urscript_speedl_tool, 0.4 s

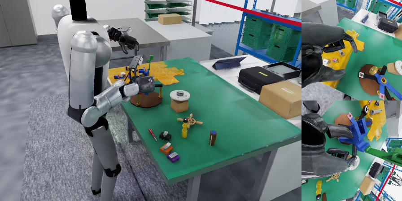R -26 567 1211, -1 34 94, 100 -2 2, 16, tips 63 135 59, 40 128 141, 26 99 68, 2 107 71, -20 113 68. L -116 520 1524, 31 70 -64, -95 18 -26, 60, tips 59 -114 105, 4 -147 153, -8 -97 68, -29 -99 69, -49 -97 67. Camera 768, 0 51 86, 100 0 0

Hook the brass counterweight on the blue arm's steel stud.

speedl(in_tool([0.000, 0.055, 0.004, 0.45, 0.00, -0.17]), a=5) # right
rq_move(255) # right
set_thumb([0.000, 0.000, 0.000]) # right
set_index([0.000, 0.000, 0.000]) # right
set_middle([0.000, 0.000, 0.000]) # right
set_ring([0.000, 0.000, 0.000]) # right
set_little([0.000, 0.000, 0.000]) # right
speedl(in_tool([0.000, 0.000, 0.000, 0.00, 0.00, 0.00]), a=5) # left
rq_move(83) # left
set_thumb([0.000, 0.000, 0.000]) # left
set_index([0.000, 0.000, 0.000]) # left
set_middle([0.000, 0.000, 0.000]) # left
set_ring([0.000, 0.000, 0.000]) # left
set_little([0.000, 0.000, 0.000]) # left
